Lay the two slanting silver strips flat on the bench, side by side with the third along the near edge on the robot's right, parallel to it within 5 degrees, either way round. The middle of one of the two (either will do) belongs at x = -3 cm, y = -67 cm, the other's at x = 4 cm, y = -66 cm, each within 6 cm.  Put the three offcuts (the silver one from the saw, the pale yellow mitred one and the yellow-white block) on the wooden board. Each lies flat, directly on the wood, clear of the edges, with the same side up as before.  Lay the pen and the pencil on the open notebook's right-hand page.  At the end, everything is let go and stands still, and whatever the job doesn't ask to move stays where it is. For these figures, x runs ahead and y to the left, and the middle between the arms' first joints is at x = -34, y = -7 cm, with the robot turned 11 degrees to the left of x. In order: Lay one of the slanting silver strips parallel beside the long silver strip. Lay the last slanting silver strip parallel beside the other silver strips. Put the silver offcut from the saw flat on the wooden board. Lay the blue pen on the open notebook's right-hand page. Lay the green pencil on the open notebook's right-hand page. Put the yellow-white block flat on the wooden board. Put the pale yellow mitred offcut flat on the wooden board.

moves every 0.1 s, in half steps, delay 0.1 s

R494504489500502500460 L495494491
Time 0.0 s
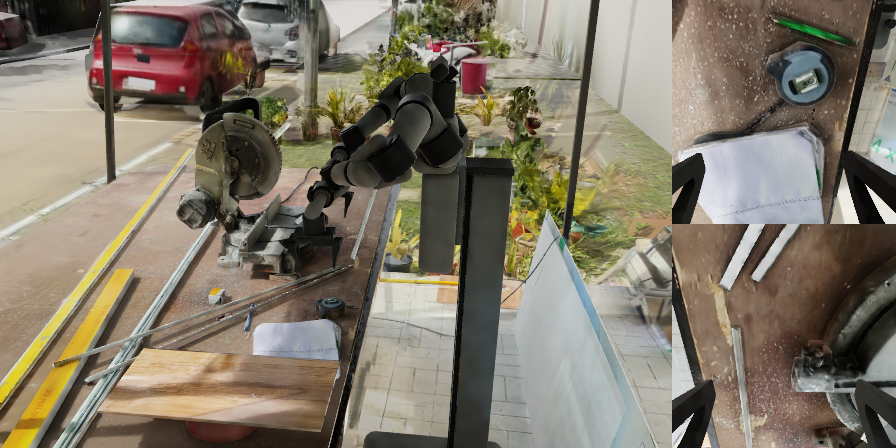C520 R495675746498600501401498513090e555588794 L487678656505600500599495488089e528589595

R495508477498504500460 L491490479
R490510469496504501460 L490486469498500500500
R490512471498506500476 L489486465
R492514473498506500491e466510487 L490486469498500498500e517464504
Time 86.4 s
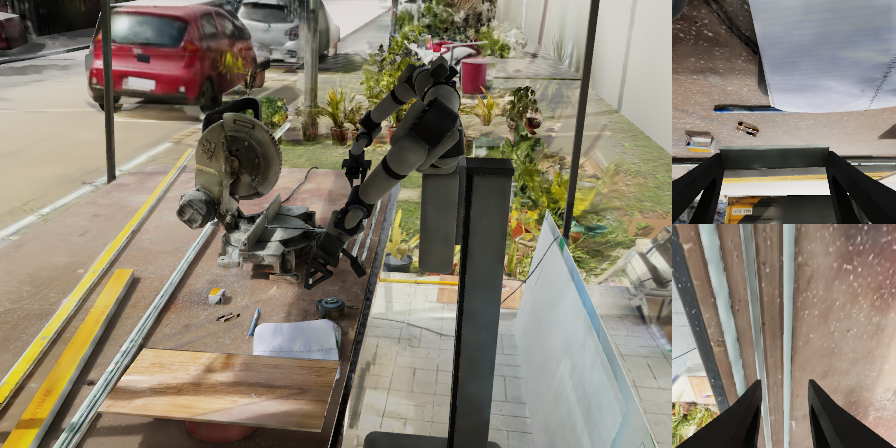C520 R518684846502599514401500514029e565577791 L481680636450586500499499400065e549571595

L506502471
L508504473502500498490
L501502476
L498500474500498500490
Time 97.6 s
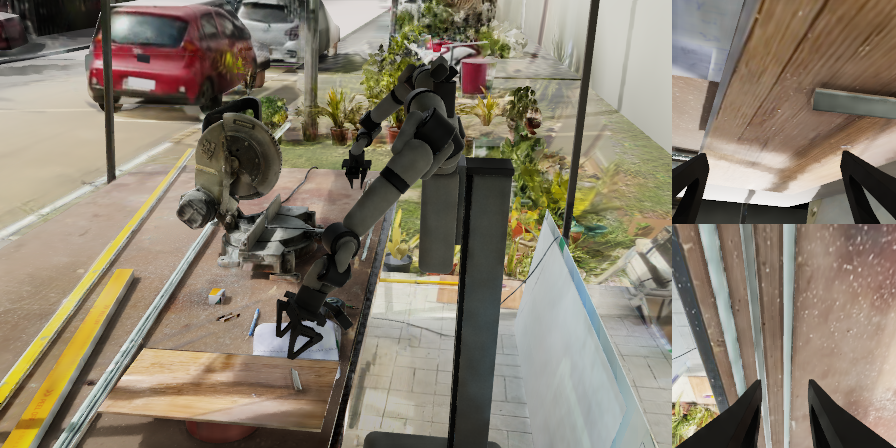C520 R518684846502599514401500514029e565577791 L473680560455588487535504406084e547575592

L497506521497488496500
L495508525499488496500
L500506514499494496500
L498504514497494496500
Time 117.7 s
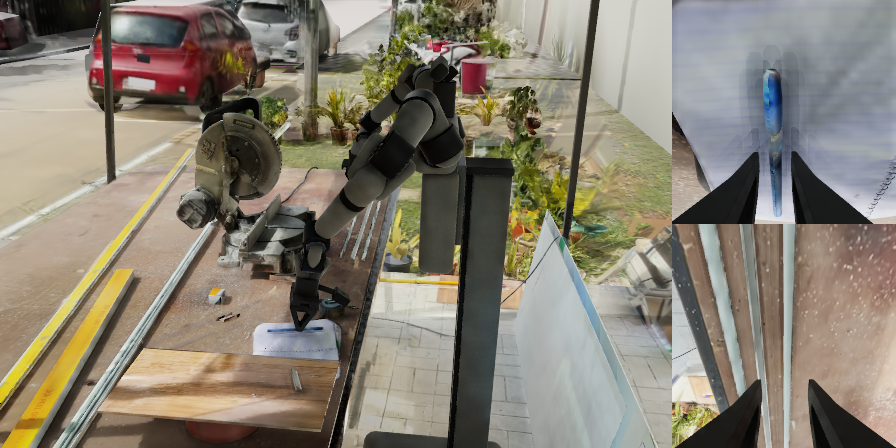C520 R518684846502599514401500514029e565577791 L476706626483598498507499400020e528588597

L504468501
L508474499
L511478505497500494500
L514478510497504490500
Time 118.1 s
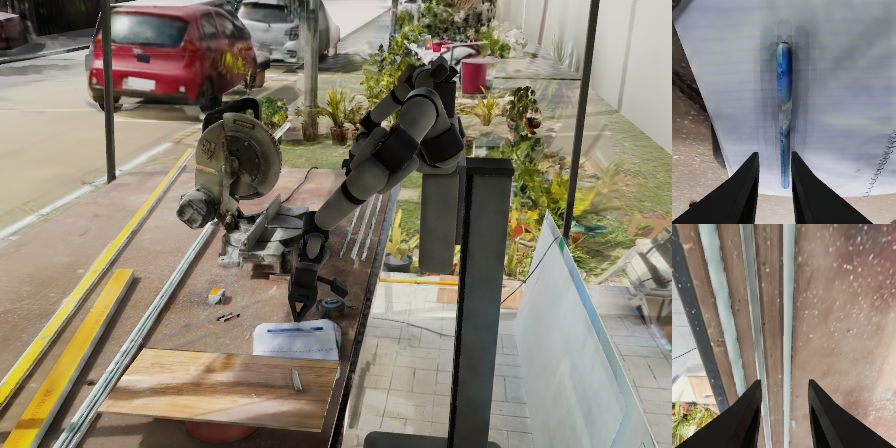C520 R518684846502599514401500514029e565577791 L476700628482598499506501400020e530585597

L514478516497506490500
L509476519495506493500
L509478521495506493500
L509480521497506492500
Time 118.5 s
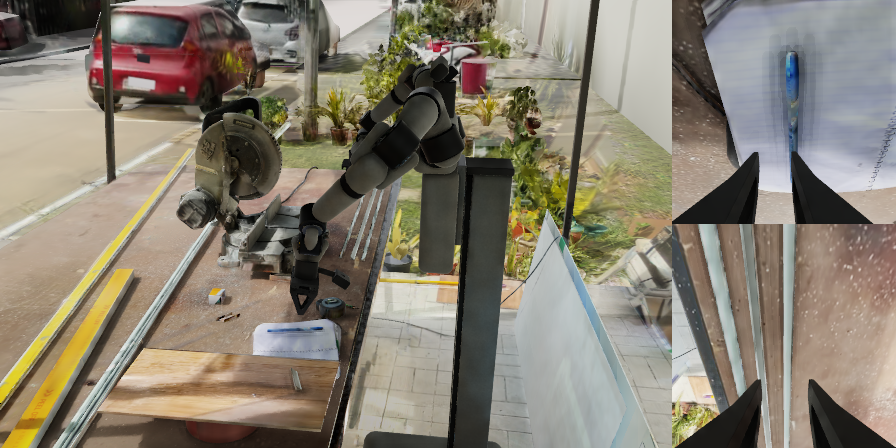C520 R518684846502599514401500514029e565577791 L478697631487599498503499400020e530583597

L511486523497508490500
L513490524495510491500
L512492529495510491500
L512490529495508491500
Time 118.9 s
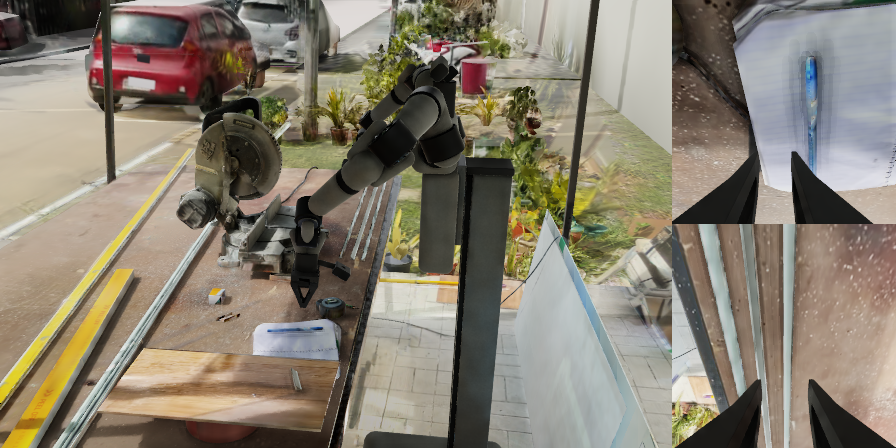C520 R518684846502599514401500514029e565577791 L479694634492600498498498400020e529582598

L509492521497506492500
L511494521497508492500
L513496522495508491500
L512494527494510489500
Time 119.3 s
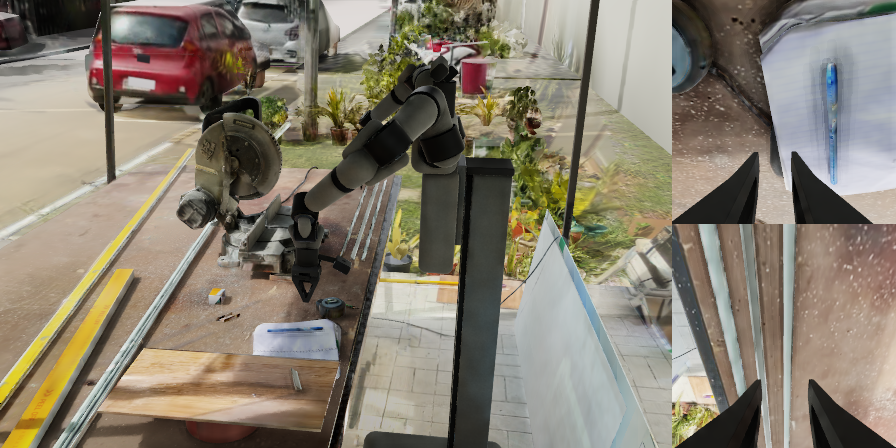C520 R518684846502599514401500514029e565577791 L481693640498600497492497400020e526583600

L510494525495510491500
L506496515495506493500
L510496517495506491500
L511496519493508491500
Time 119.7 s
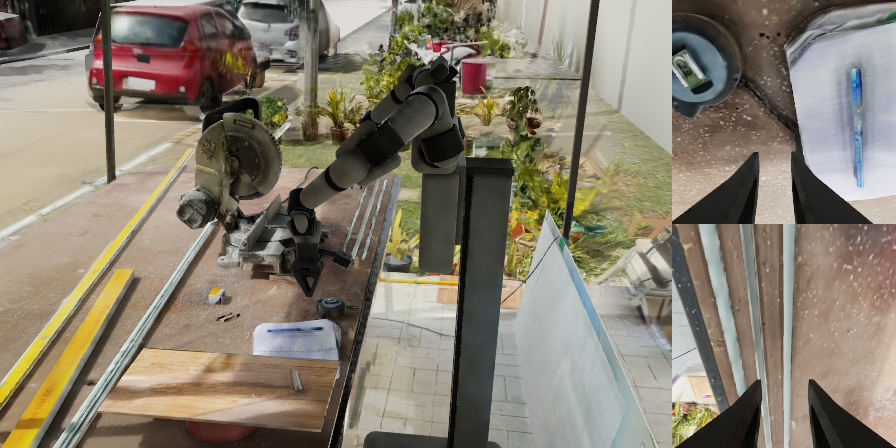C520 R518684846502599514401500514029e565577791 L483693646503600497486497401020e523584602

L511496525495510491500
L510496525495510491500
L506498515495508493500
L508498517495510493500
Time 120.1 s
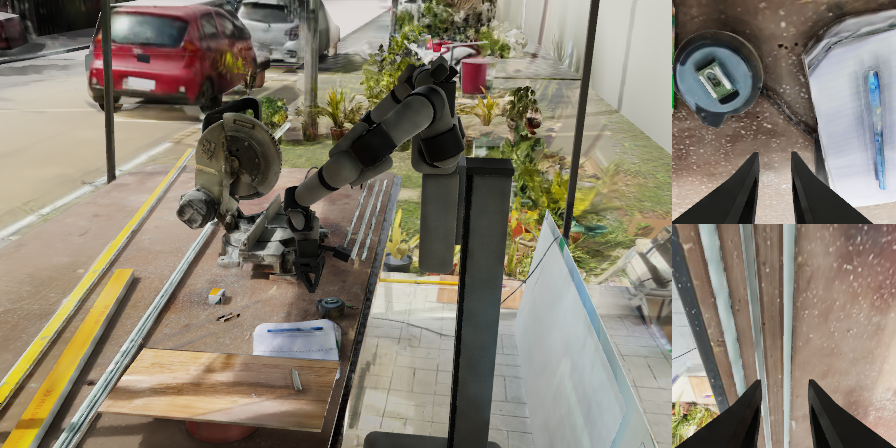C520 R518684846502599514401500514029e565577791 L485692651510599494480496402020e519585605

L511500519495510491500
L511502525494510489500
L511502525494512489500
L510502517495510491500
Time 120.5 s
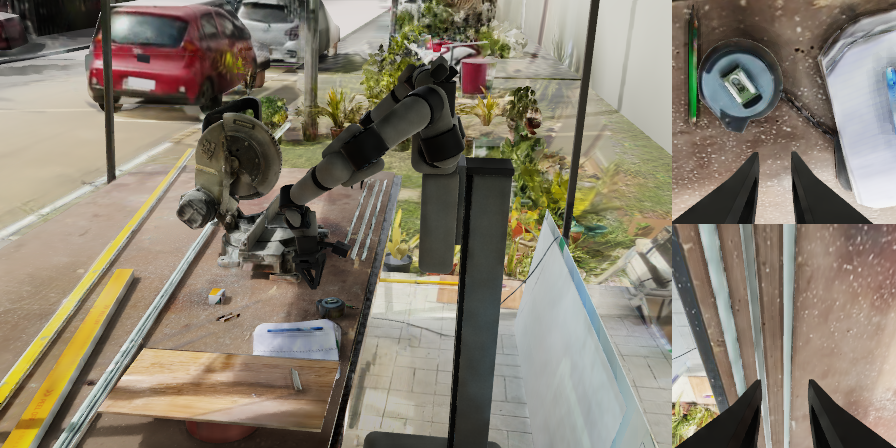C520 R518684846502599514401500514029e565577791 L486692656516598492473496404020e515588609

L512506516495508491500
L511508519495508491500
L513510524494512489500
L513508524494512489500
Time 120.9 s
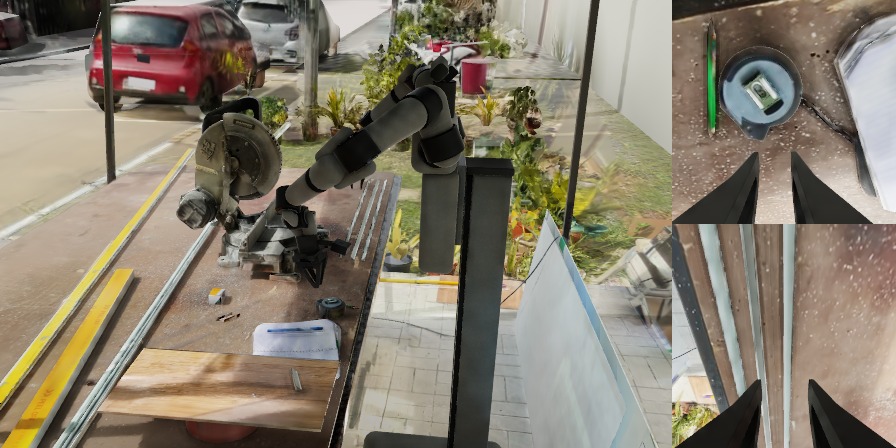C520 R518684846502599514401500514029e565577791 L488693661521597489467497406020e511590613

L511506519495510493500
L510508515495508493500
L510510513495508493500
L510510515495508493500
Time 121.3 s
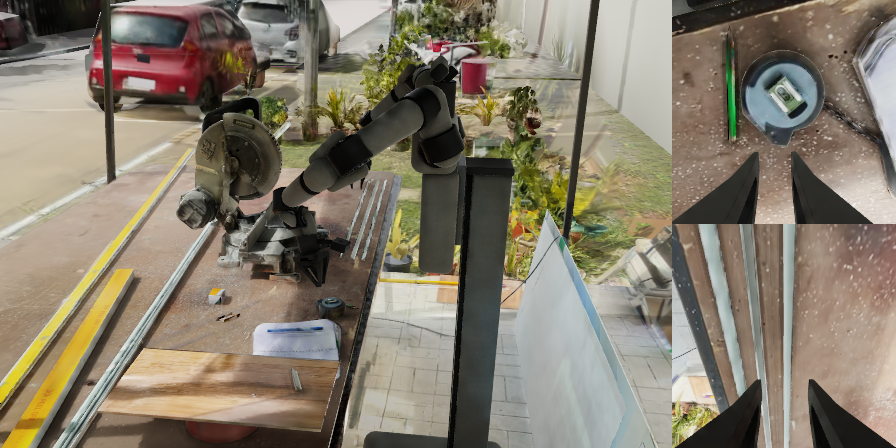C520 R518684846502599514401500514029e565577791 L489695665526596487462497407020e507593617

L510508515497508492500
L508508513497506494500
L507506509495506495500
L507504507495506495500
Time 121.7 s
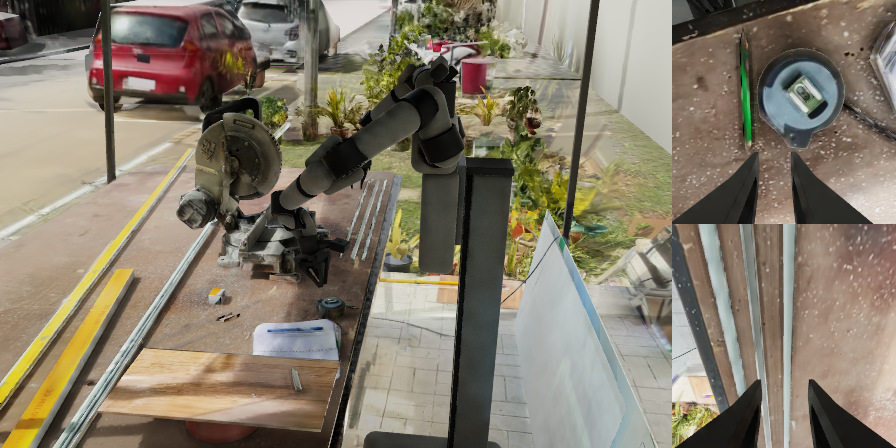C520 R518684846502599514401500514029e565577791 L490697669529594485459498409020e504596621

L507506505495506497500
L506506503495506497500
L506506503497506494500
L506504503497504496500
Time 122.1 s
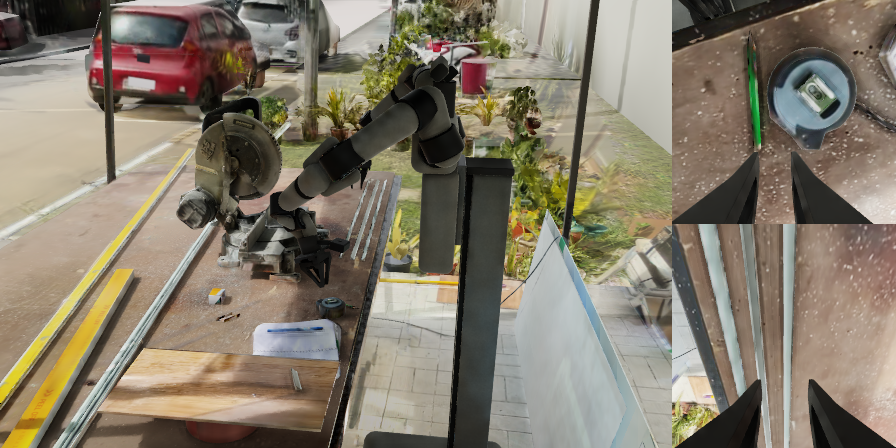C520 R518684846502599514401500514029e565577791 L491698671531593483456498410020e503598624

L506504503495504497500
L505504503495504497500
L506506503495506497500
L508504501497506496500
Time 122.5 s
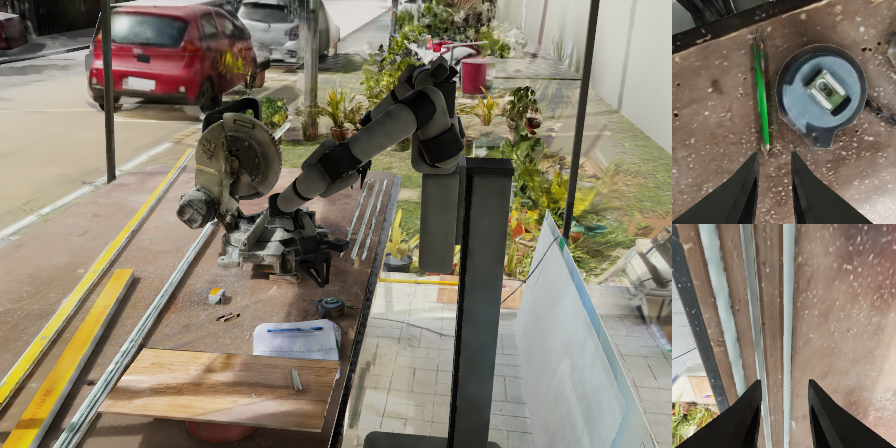C520 R518684846502599514401500514029e565577791 L492699673533593482454499411020e502600626

L506504501497506496500
L504504501495504497500
L505504503495504497500
L506504503497506496500
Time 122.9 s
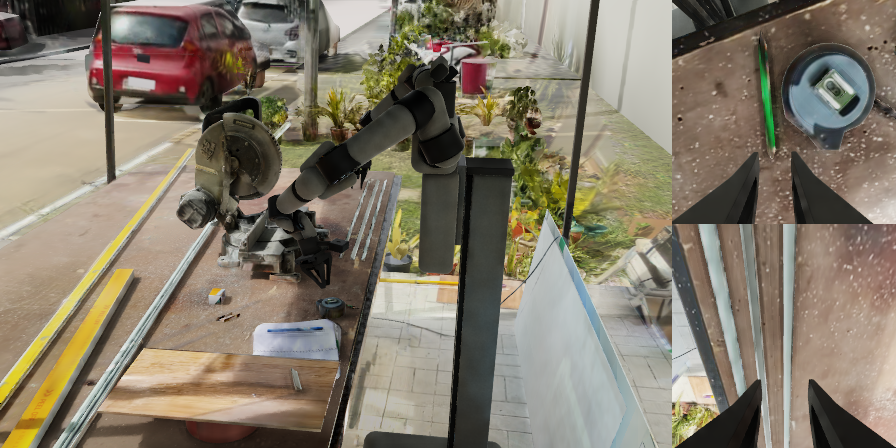C520 R518684846502599514401500514029e565577791 L492700674535592481452500412020e501601628

L506506501497506496500
L502504498
hold
L501500494
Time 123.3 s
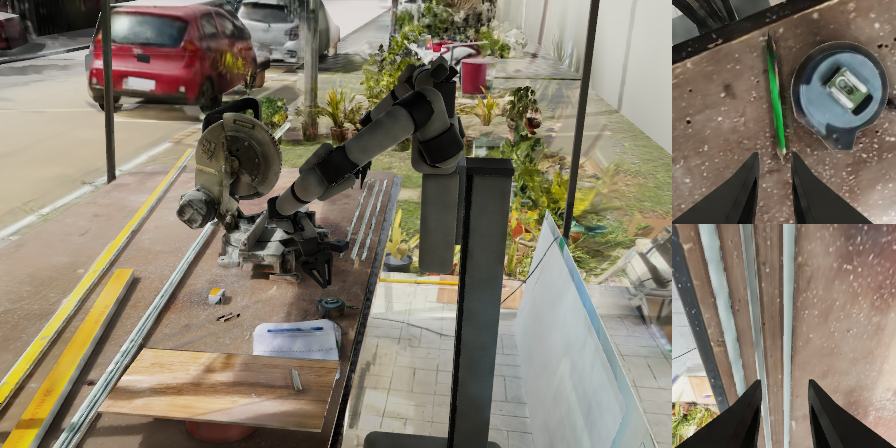C520 R518684846502599514401500514029e565577791 L493701676536591481451501413020e500603630

L501500494
L501500492
L501498496
hold
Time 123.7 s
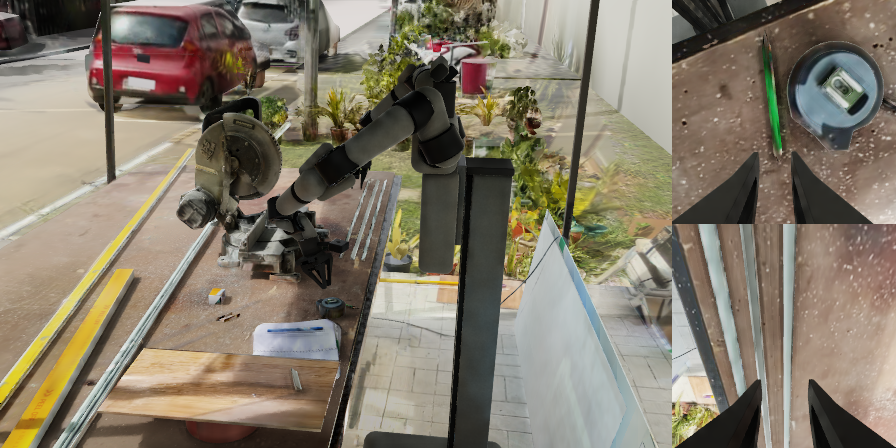C520 R518684846502599514401500514029e565577791 L493701675536591479450500413020e500603630

hold
hold
L502508498
L502516500
L502522500
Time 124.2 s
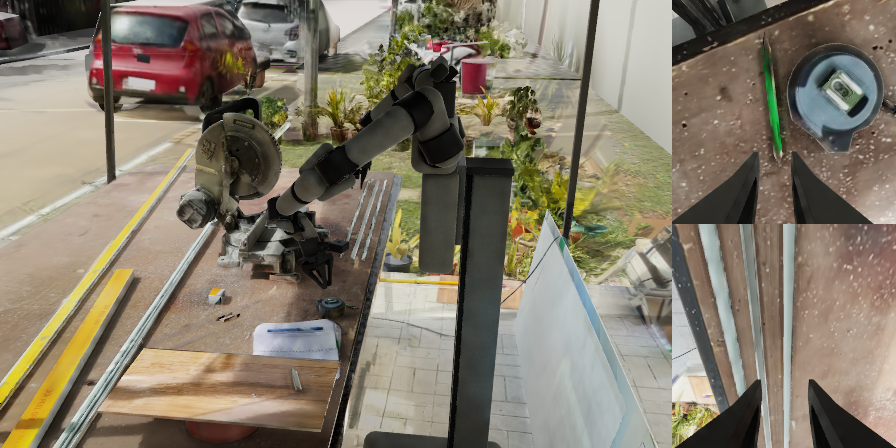C520 R518684846502599514401500514029e565577791 L494702675536591479450500413020e500603630

L498520502
L498516502
L501516504
L499512504
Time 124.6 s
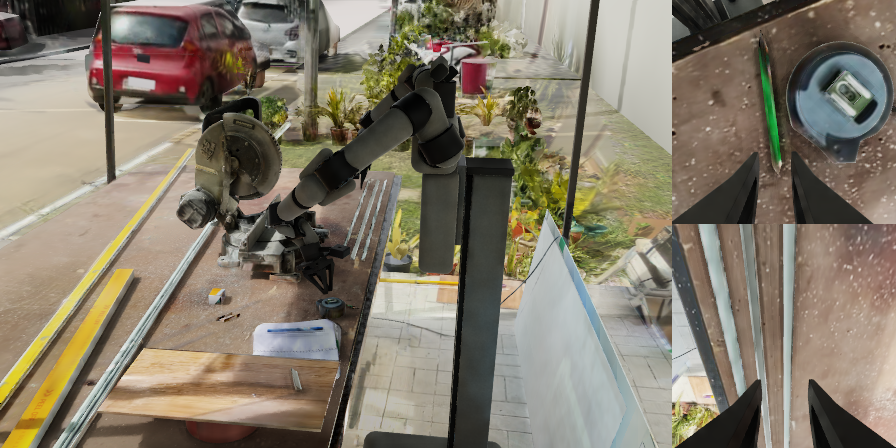C520 R518684846502599514401500514029e565577791 L494705674536591478449499414020e500606631

L499512504
L497512505
L499512504
L499510506
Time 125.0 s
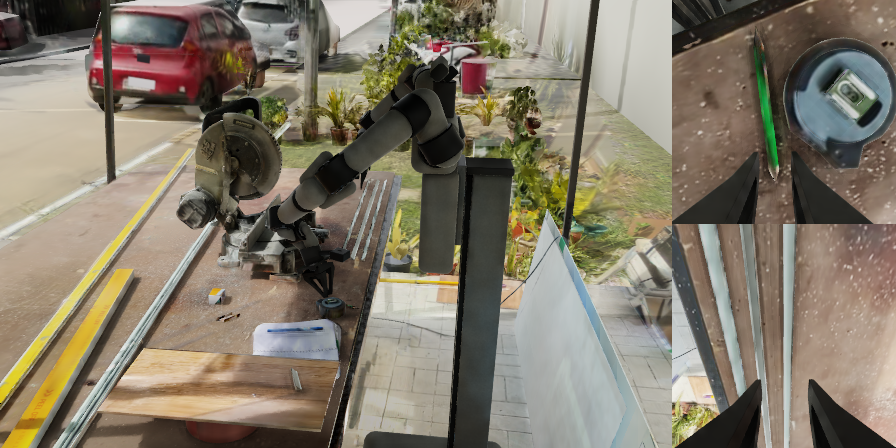C520 R518684846502599514401500514029e565577791 L494707674536591477449498414020e500608631

L499510508
L499510508
L499512508
L499510506
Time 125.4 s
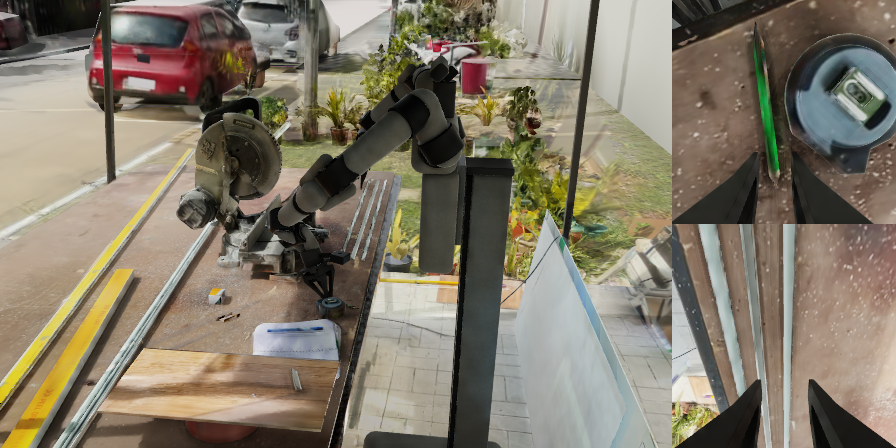C520 R518684846502599514401500514029e565577791 L494709674536591477449498414020e500609631

L501510506
L501510506
L499512506
L499508506
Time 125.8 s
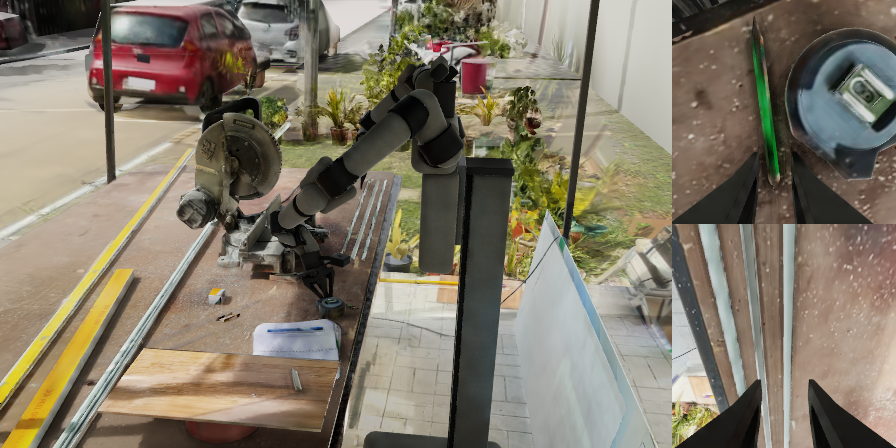C520 R518684846502599514401500514029e565577791 L494711674535591477449498414020e500611632

L501504506
L499502506
L499502506
L499500508
L501500508
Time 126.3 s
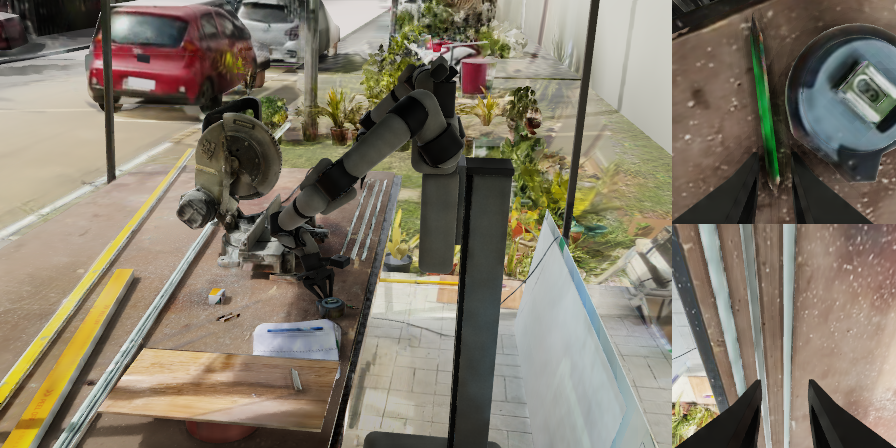C520 R518684846502599514401500514029e565577791 L494712674536591477449498414020e500612632

L501500504
hold
hold
L498500500500500500479
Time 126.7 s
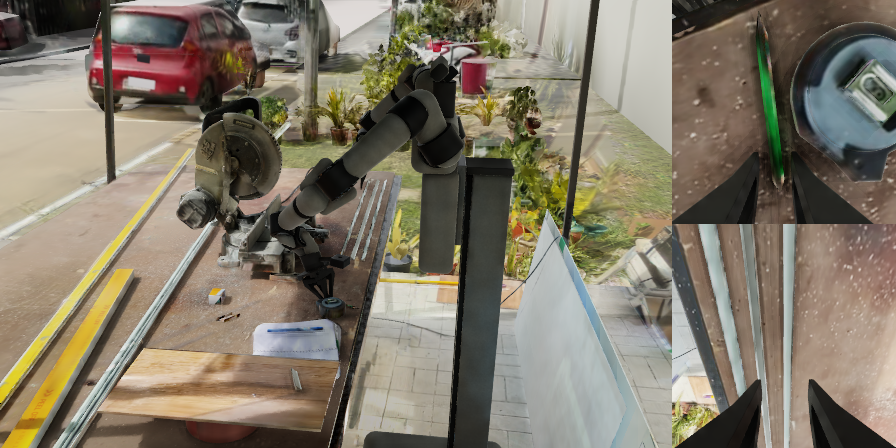C520 R518684846502599514401500514029e565577791 L494712675536591478449499414020e500612632

L498500500500500500479
L500500500500500500492
L500500500500500500494
L500500500500500500494
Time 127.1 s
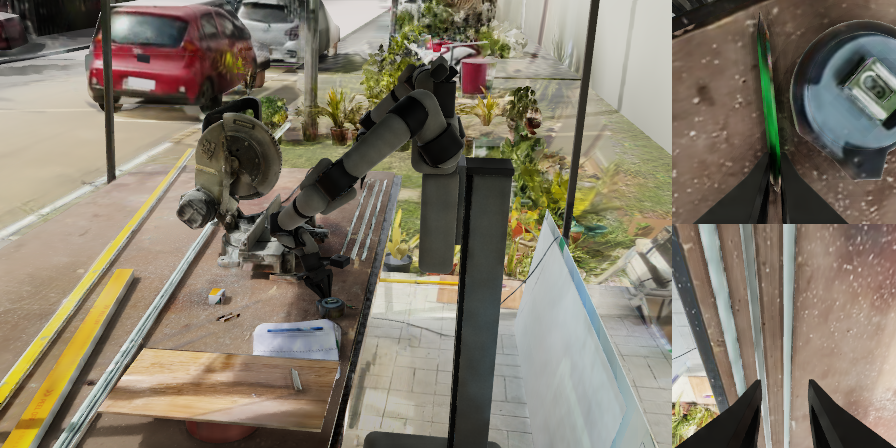C520 R518684846502599514401500514029e565577791 L494712675536591478450499414007e500611632

L500500500500500500494
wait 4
L500492500
L498484502
L498476502
L500474500
L499474496
L497472492
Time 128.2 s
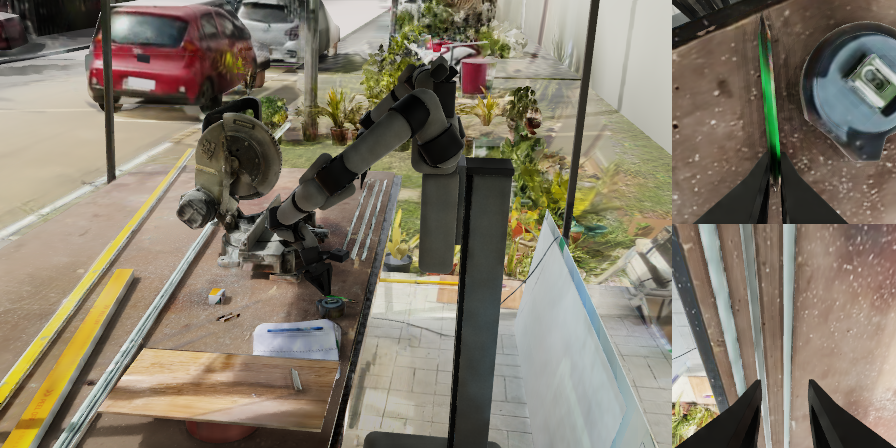C520 R518684846502599514401500514029e565577791 L494708677536591480450501414007e500609632

L497470492
L499482492
L499494490
L500500488
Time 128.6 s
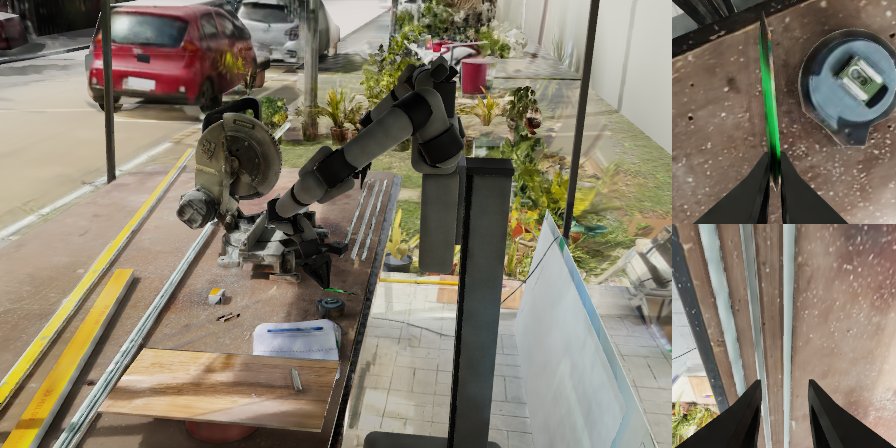C520 R518684846502599514401500514029e565577791 L493703677536591481450502413007e500605632

L502502488
L502502488
L503502490
L501500494
hold
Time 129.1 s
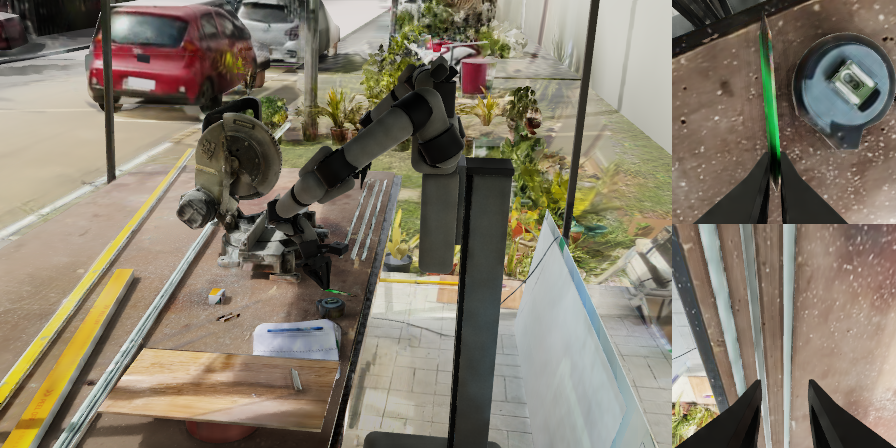C520 R518684846502599514401500514029e565577791 L493703676536591479450500414006e500605631

hold
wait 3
L499488496
L497478492500498500494
L492472489
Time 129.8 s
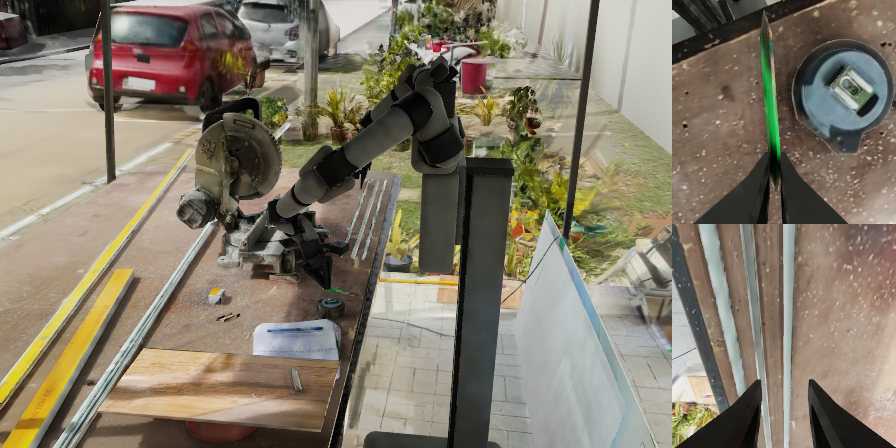C520 R518684846502599514401500514029e565577791 L494703676537591479450500414006e500605631

L492470487498496502494
L494470489
L493474491
L490484483500496500494
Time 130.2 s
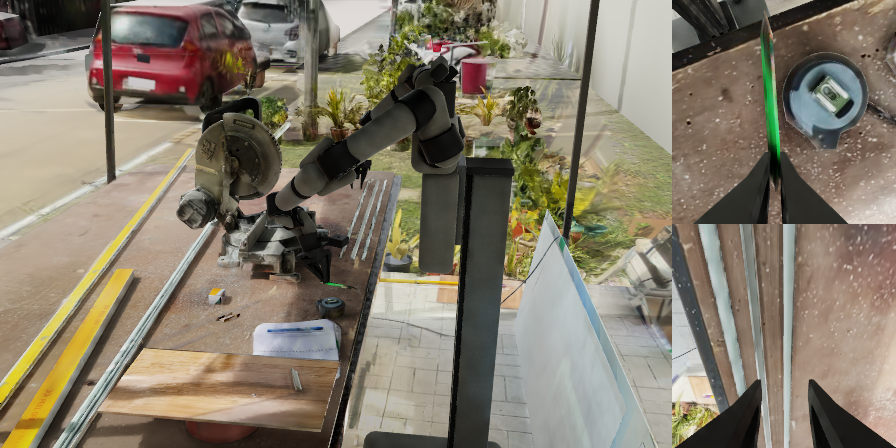C520 R518684846502599514401500514029e565577791 L493697674536591479452499412006e501599629

L490492475500494500494
L490494469500492500494
L488494471502492500494
L489494475502492500494
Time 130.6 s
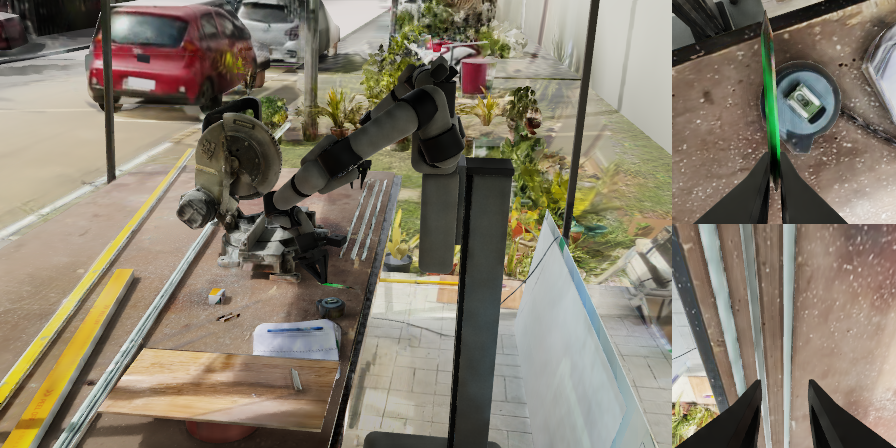C520 R518684846502599514401500514029e565577791 L491695668537590479455498411006e502597626

L485494480504490499494
L490494489504494499494
L486498486504492501494
L487500482504492501494
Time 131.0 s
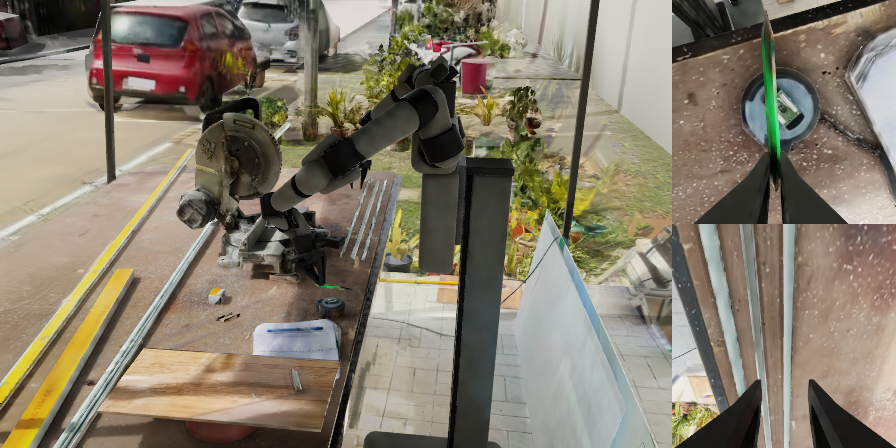C520 R518684846502599514401500514029e565577791 L490694664538590481459498409006e503596623

L487500476502490500494
L489500475502492498494
L487500478504490499494
L487500478504490499494
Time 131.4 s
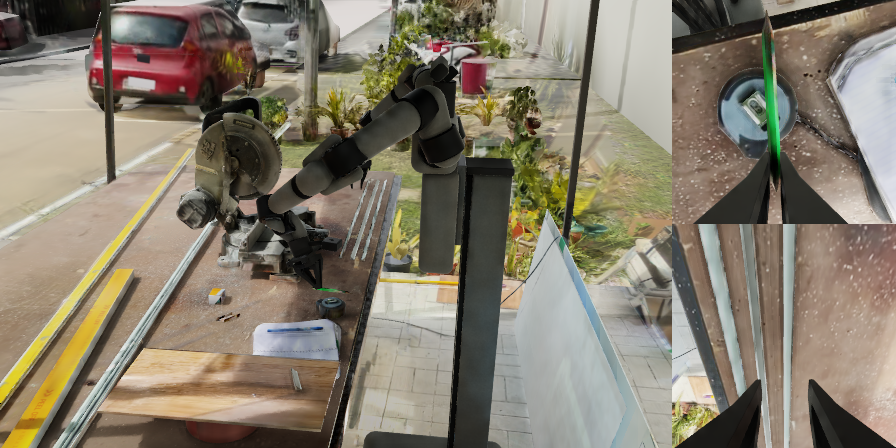C520 R518684846502599514401500514029e565577791 L488694659539590483464498407006e504596621

L486502474502490500494
L490502483502494500494
L490500483504494501494
L489500481504492499494
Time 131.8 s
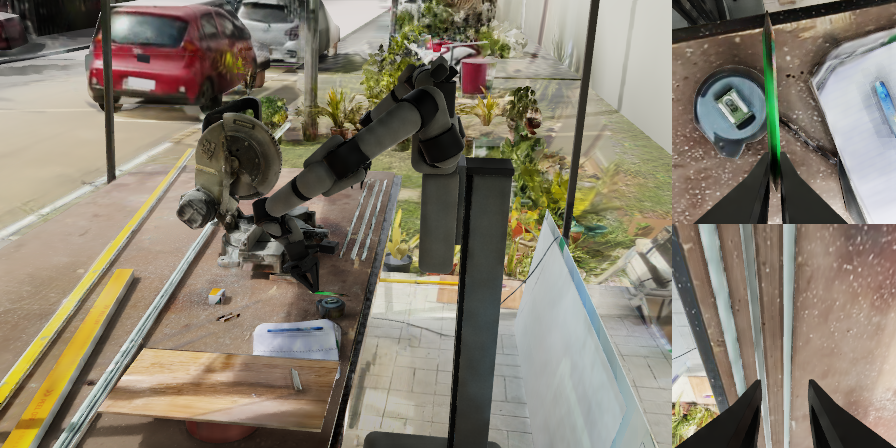C520 R518684846502599514401500514029e565577791 L486694654540590484468497405006e505596619

L488500473502490500494
L489502475504490499494
L487502476504490499494
L486502474502490500494
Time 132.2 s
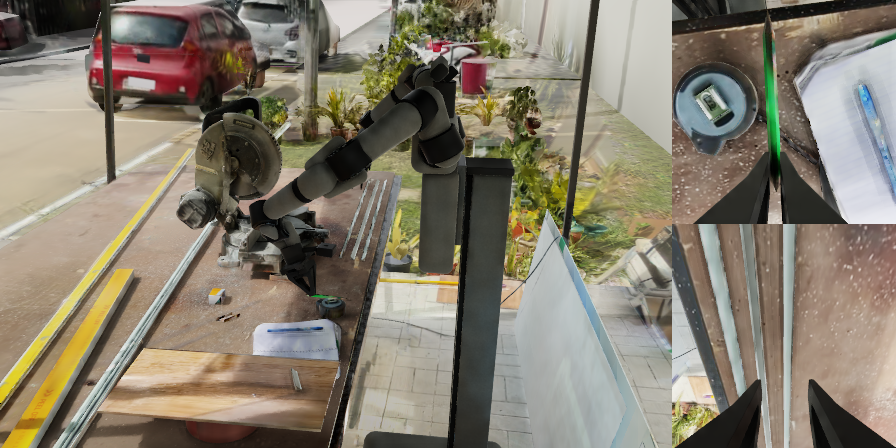C520 R518684846502599514401500514029e565577791 L484695649540591487473498404006e507596617

L488502473502490500494
L492500485504492499494
L491500481504492499494
L489500479504492501494
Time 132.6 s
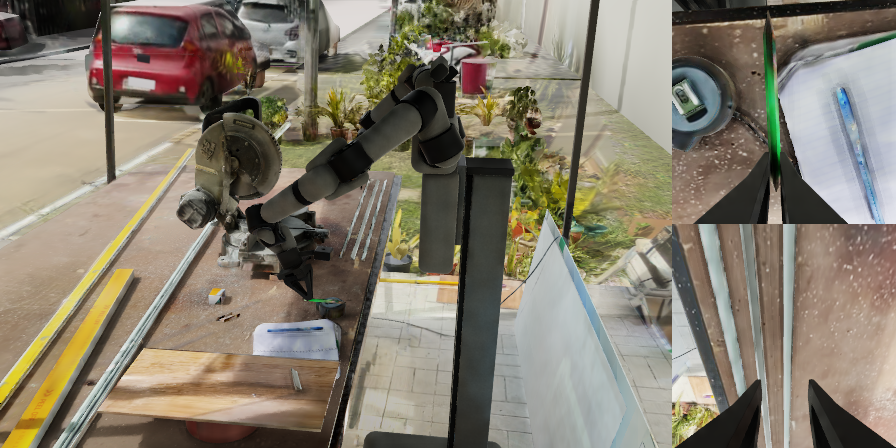C520 R518684846502599514401500514029e565577791 L483695644541590489478498403006e507597615

L486502472502490502494
L488502471502490500494
L489502475502492500494
L489500475504492499494
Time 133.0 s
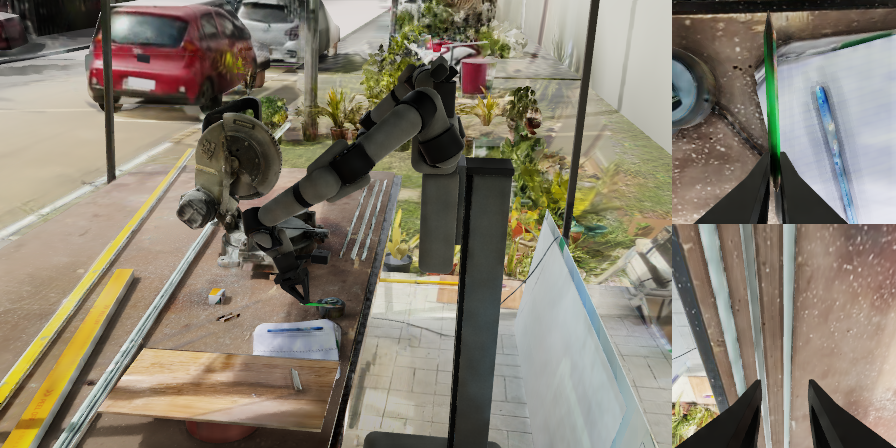C520 R518684846502599514401500514029e565577791 L481695639541591491482498402006e508597614

L488500473504490499494
L491502481502492500494
L494502483502492500494
L489500481504492499494
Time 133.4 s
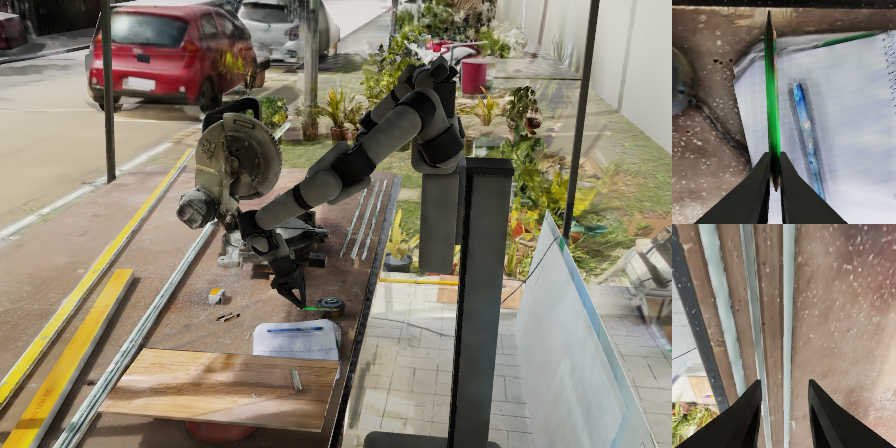C520 R518684846502599514401500514029e565577791 L479696634542591493487498401006e509598613

L486500474502490500494
L490502471502490500494
L490502475504492499494
L490502473504490499494
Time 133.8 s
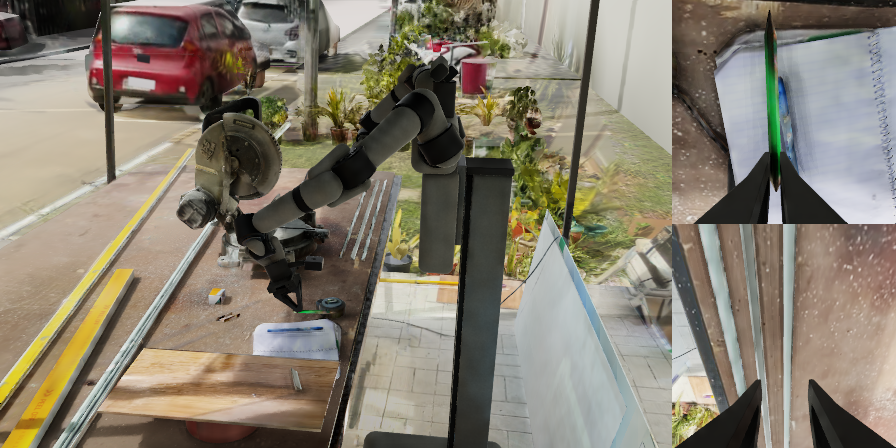C520 R518684846502599514401500514029e565577791 L477696629542591495492498400006e509599612

L490502473502490500494e497500505
L496500482502492500494e495496507
L492502485502494500494
L483502490504494501494
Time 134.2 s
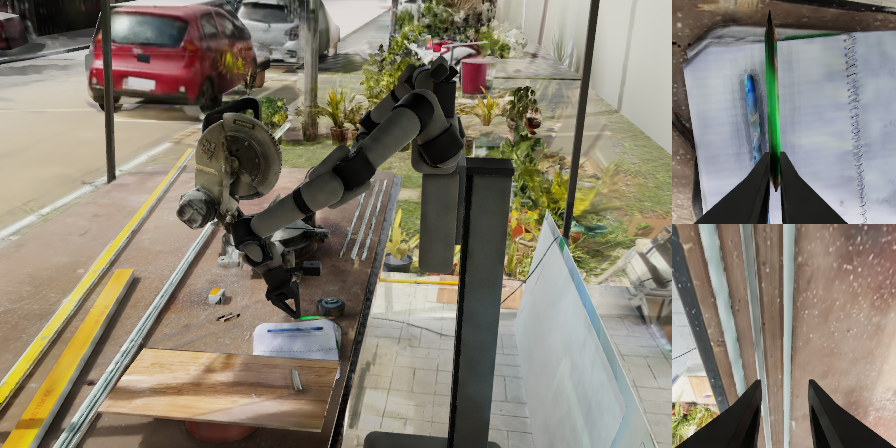C520 R518684846502599514401500514029e565577791 L476696622543590497498497400006e509600612

L485506482504490501494
L493510481504490499494
L494508483504492497494
L492508485502492498494
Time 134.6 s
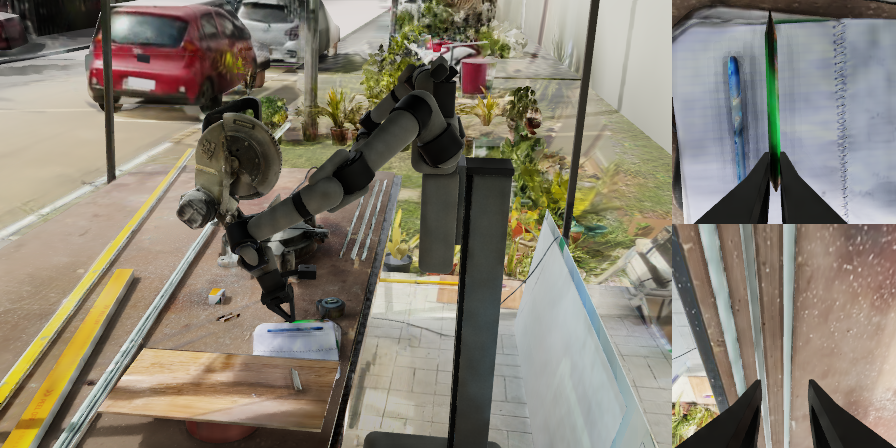C520 R518684846502599514401500514029e565577791 L473697618541591499503498400006e508602612

L491508495504492499494
L494512501506496499494
L494514503
L499518506e490512517
